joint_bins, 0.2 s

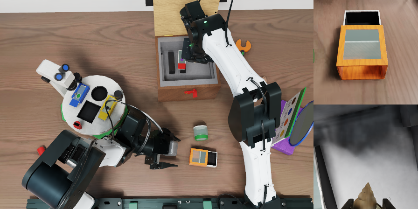R joints 21 133 123 -67 7 29, 482 -97 116, 24 -5 -97, -17 -99 1, 19. L joints -33 99 24 21 53 48, 173 -18 55, -12 -87 -48, -99 14 -1, 78. Camera 19 23 914, 35 2 -94, 0 -100 -2

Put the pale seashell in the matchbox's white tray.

129 96 92 129 121 117 40 128 128 128 128 128 128 219
